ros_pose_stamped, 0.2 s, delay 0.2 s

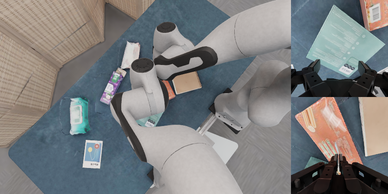R 365 -74 98, -21 20 -96, -73 -69 2, 3. L 307 106 163, -21 20 -96, -69 -73 0, 79. Camera 232 166 956, 13 -13 -98, -71 -70 -1
right_pose: {position: {x: 0.3655, y: -0.0740, z: 0.0984}, orientation: {x: -0.908, y: 0.393, z: 0.140, w: 0.050}}
right_gripper: {position: 0.0033}
left_pose: {position: {x: 0.3065, y: 0.1056, z: 0.1633}, orientation: {x: -0.919, y: 0.366, z: 0.136, w: 0.056}}
left_gripper: {position: 0.0794}

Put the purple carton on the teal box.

right_pose: {position: {x: 0.3637, y: -0.0740, z: 0.0758}, orientation: {x: -0.914, y: 0.381, z: 0.132, w: 0.052}}
right_gripper: {position: 0.0000}
left_pose: {position: {x: 0.3814, y: 0.1220, z: 0.1593}, orientation: {x: -0.877, y: 0.453, z: 0.141, w: 0.074}}
left_gripper: {position: 0.0847}
